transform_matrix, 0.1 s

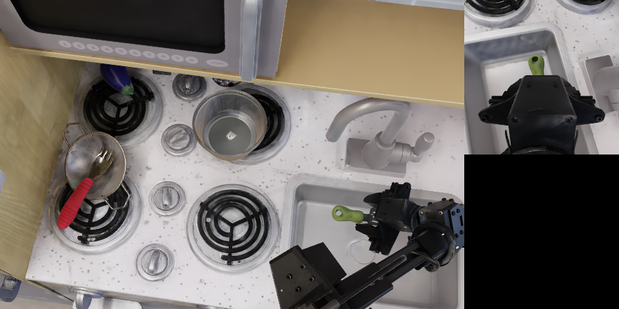R 312 -247 47, 24 51 -83, 96 -26 12, 33. Camera 72 -85 821, 37 5 -93, 12 -99 0
matrix: 0.157 0.958 0.238 0.312 0.820 -0.261 0.509 -0.247 0.550 0.115 -0.827 0.047; gripper: 0.033

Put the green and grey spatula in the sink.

matrix: 0.169 0.960 0.222 0.309 0.818 -0.262 0.513 -0.253 0.550 0.095 -0.829 0.023; gripper: 0.000
